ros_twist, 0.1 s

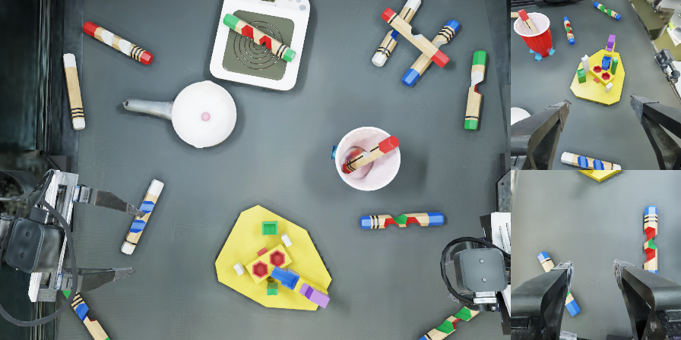R -101 -249 143, -22 52 -83, 98 8 -21, 39. L -44 190 248, -15 -84 -53, -99 16 2, 62. Camera 7 -5 863, 7 6 -100, 0 -100 -6

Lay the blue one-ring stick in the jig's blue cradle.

right_twist: {linear: {x: -0.060, y: -0.089, z: -0.044}, angular: {x: -0.37, y: -0.23, z: 0.45}}
right_gripper: {position: 0.038}
left_twist: {linear: {x: -0.021, y: 0.015, z: 0.007}, angular: {x: 0.00, y: 0.01, z: -0.05}}
left_gripper: {position: 0.062}
